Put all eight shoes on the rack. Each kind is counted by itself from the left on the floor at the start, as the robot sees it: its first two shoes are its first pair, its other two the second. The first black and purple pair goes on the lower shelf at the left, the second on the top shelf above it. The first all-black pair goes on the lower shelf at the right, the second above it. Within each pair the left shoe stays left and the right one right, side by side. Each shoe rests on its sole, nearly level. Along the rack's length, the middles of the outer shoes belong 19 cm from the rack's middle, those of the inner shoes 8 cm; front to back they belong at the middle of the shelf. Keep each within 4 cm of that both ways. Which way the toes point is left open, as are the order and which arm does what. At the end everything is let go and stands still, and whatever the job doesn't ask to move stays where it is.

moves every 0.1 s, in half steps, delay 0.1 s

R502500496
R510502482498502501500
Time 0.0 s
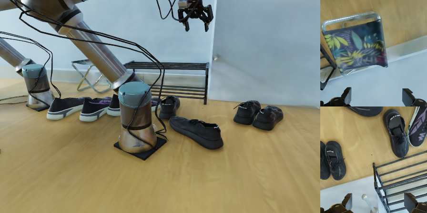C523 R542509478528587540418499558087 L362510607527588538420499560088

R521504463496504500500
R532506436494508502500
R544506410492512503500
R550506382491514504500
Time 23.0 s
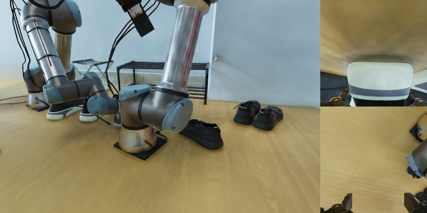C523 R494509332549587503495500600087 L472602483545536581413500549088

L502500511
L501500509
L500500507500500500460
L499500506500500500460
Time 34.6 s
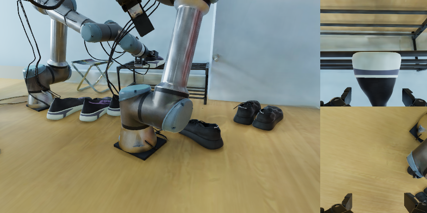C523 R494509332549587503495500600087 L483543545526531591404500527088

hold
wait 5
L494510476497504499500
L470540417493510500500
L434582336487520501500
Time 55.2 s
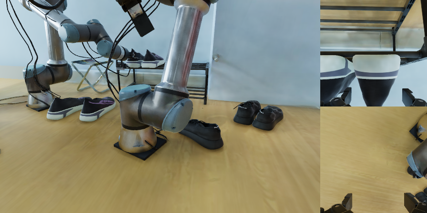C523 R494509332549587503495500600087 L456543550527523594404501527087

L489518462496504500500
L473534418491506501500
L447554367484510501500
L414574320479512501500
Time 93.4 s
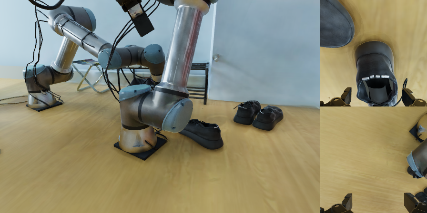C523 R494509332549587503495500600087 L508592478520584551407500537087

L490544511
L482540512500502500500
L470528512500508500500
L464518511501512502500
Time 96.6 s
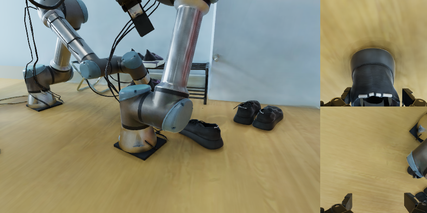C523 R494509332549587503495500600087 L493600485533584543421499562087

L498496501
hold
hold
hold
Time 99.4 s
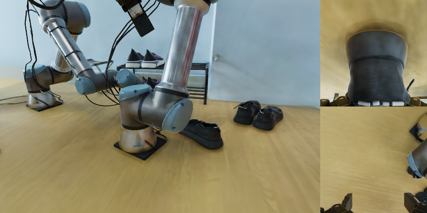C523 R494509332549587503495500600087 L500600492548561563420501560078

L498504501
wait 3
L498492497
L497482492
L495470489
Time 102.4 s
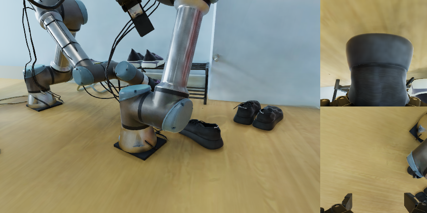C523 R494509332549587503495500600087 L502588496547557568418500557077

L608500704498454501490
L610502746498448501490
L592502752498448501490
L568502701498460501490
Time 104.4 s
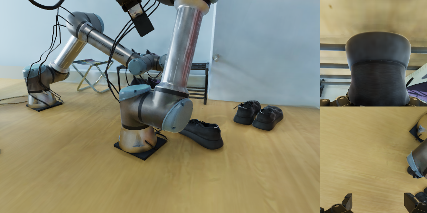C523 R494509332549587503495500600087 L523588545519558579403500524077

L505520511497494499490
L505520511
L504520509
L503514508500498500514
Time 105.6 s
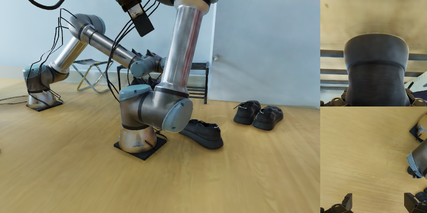C523 R494509332549587503495500600087 L523592547517560578402500521087

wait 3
L499490491
L496482483
L493474474
L493466467
L493464467
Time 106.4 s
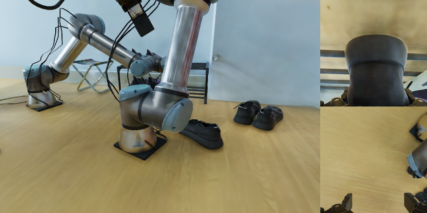C523 R494509332549587503495500600087 L523590545517560578402500521087

L493462467
L494460468
L495458470500500496500
L495456470498500494500
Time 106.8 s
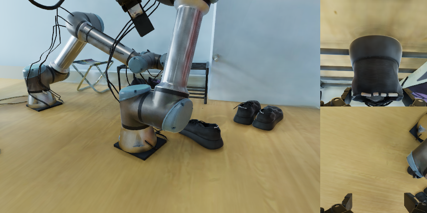C523 R494509332549587503495500600087 L522586542517560578402500521087

L496466476
L496476483
L496486491
L497492495
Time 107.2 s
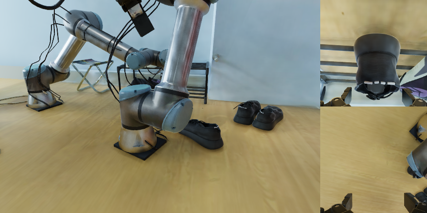C523 R494509332549587503495500600087 L522582539519560578402503521087

L498496497
L499496498
hold
hold
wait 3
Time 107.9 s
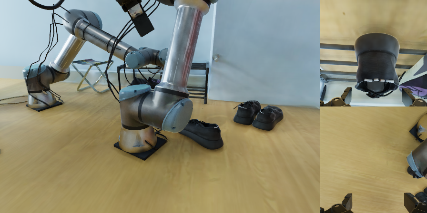C523 R494509332549587503495500600087 L522581538519560578402503521087

L490496495498502501500
L461482485494504502500
L420462468489506505500
L372444454483508506500
L325434444479510509500
L287434443475512509500
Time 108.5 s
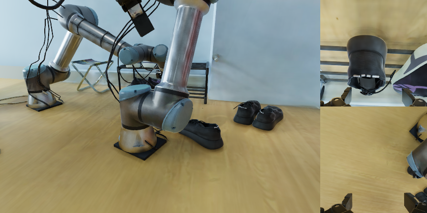C523 R494509332549587503495500600087 L513577535519563575403502523087

L264442448473514510500
L260458460473512510500
L282474472476512511500
L327486483482508509500
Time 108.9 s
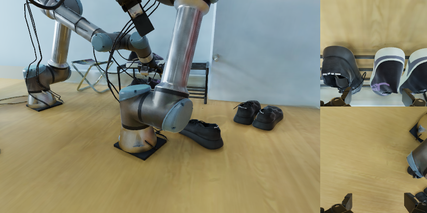C523 R494509332549587503495500600087 L483569528520572566404501528087

L385494491487506506500
L430498495493504504500
L465500497
L483502499
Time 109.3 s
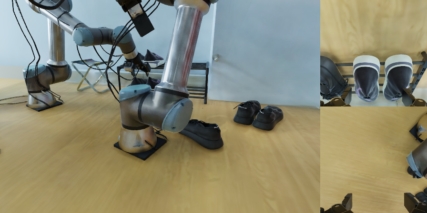C523 R494509332549587503495500600087 L470568527520576562405500531087

L493502500
hold
hold
hold
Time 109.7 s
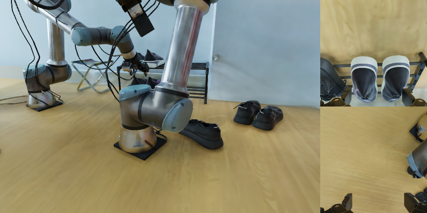C523 R494509332549587503495500600087 L469569527520576561405500531087

R503504501500496500500
R516514502502488499500
R533530503503474498500
R555552505505458497500
R580574510507440496500
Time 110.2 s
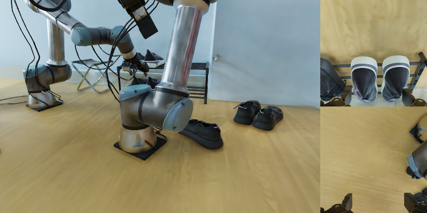C523 R495510332549587505490500600087 L469569527520576561405500531087

R606596520510424493500
R630616535512408492500
R652634554513396491500
R667648578517384489500
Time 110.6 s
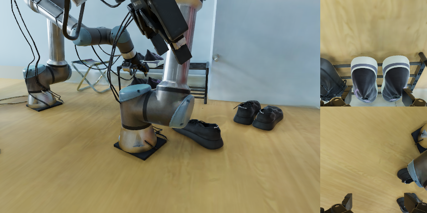C523 R507520334547585523462497592087 L469569527520576561405500531087

R676660605518376488500
R636626593515402490500
R633632617518398491500
R627638641519394492500
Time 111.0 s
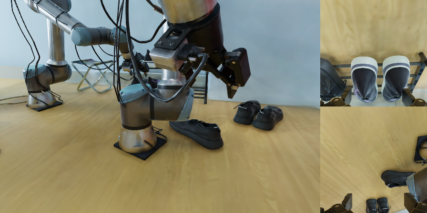C523 R526538344534581548424494565087 L469569527520576561405500531087

R627652673523382492500
R596622645517406494500
R585626664520402494500
R567626681523400495500
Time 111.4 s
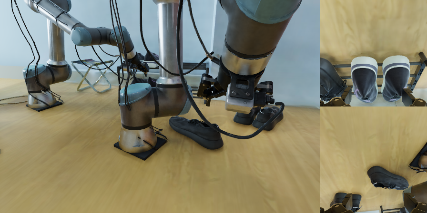C523 R541554361512576564404493525087 L469569527520576561405500531087

R554632701526394495500
R536632713527390497500
R516626712527396497500
R496612696525404498500
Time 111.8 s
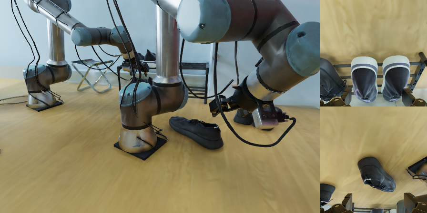C523 R549569383484569570402495483087 L469569527520576562405500531087

R484596670522418500500
R477576637520432501500
R479554600513452501500
R482534564510468501500
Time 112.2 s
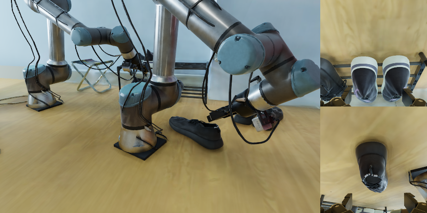C523 R548581404460563567414499449087 L469569527520576562405500531087

R488520536506482501500
R493512519503490501500
R497506509
R498504504
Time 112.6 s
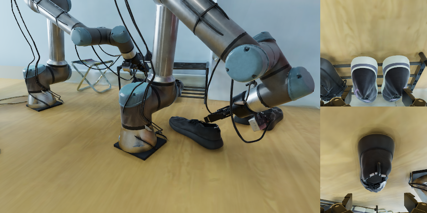C523 R546584410453561564420500441087 L469569527520576562405500531087

hold
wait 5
R496508505
R493518512
R489526517
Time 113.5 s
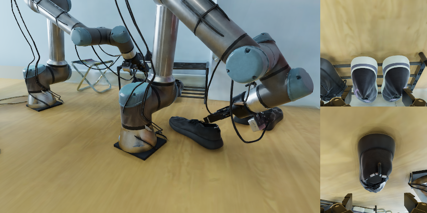C523 R546585411452561564420500440087 L469569527520576562405500531087

R487532520
R486536523
R485538524
R485540524
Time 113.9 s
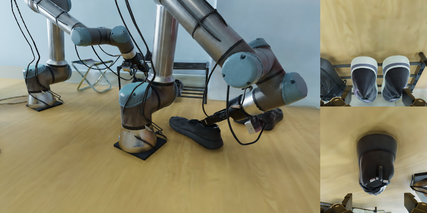C523 R544588413452561563420500440087 L469569527520576562405500531087

R485540524
R485540524
R485540524
R483538525
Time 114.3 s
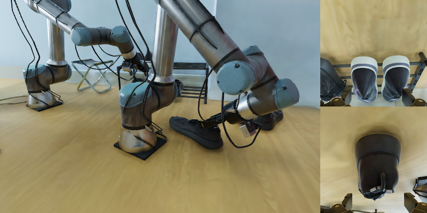C523 R542593416452561563420500440087 L469569527520576562405500531087

R484538523
R486530519
R489526517
R489524517
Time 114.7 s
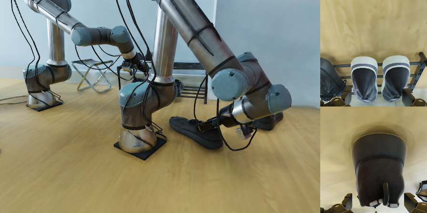C523 R540597418452561563420500440087 L469569527520576561405500531087

R493522514
R493518512
R495514508
R497508507
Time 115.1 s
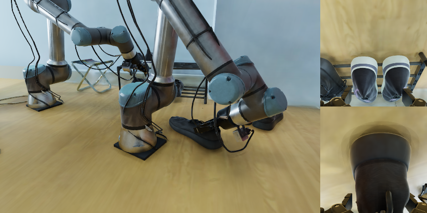C523 R539600420452561563420500440087 L469569527520576561405500531087

R498504504500500500460
R499502503500500500460
R499502503500500500460
hold
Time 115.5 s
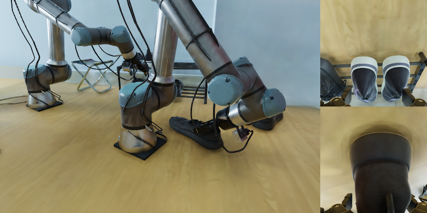C523 R539601420452561563420500440082 L469569527520576561405500531087

R501502502500500500460
R501494497501500502460
R501496497501500502460
R501496497500500500460
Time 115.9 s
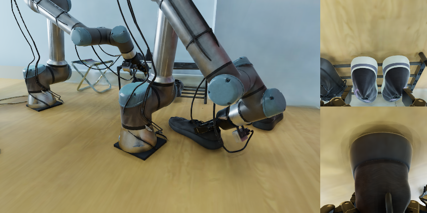C523 R539600420452561564420500440068 L469569527520576561405500531087

R501498497
R501498497500500500460
R501498497500500500460
R501498497500500500460
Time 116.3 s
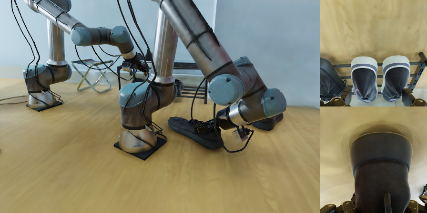C523 R539600420452560564420500440067 L469569527520576561405500531087

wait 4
R501488497
R501476497
R502470499
R503464508502502499490
R502464518
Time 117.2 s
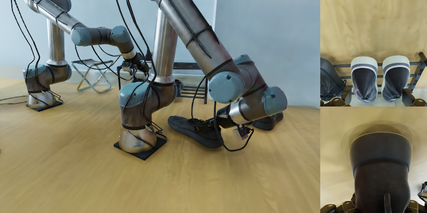C523 R539598420452560564420500440067 L469569527520576561405500531087

R503464527504504500490
R504472524
R502480518
R502488511
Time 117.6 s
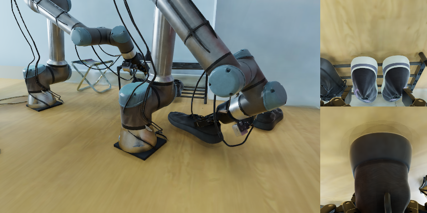C523 R539594422453559565420501441067 L469569527520576561405500531087

R502494506
R502496503
hold
hold
